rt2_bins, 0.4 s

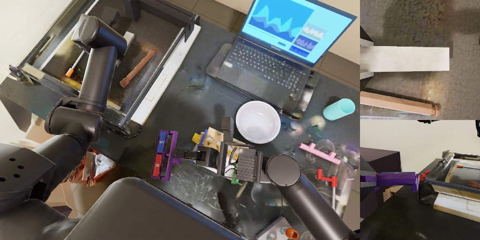R 243 65 193, -28 86 -44, 20 -39 -90, 8. L 471 485 101, 26 3 -96, 11 -99 0, 35. Camera 166 16 899, 24 13 -96, 49 -87 0

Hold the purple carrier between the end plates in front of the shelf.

0 128 128 128 128 128 128 255 129 128 162 132 129 115 255
